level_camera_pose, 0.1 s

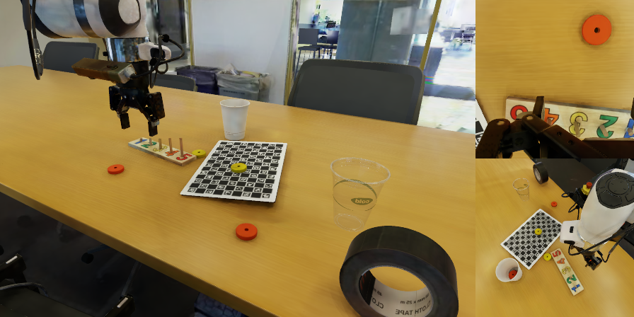R -239 269 704, -1 100 0, -87 -1 48, 88. Camera 352, 0 43 90, 100 -1 0
R440567426499600500413499548088

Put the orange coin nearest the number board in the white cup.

R432571418501600501413500550088
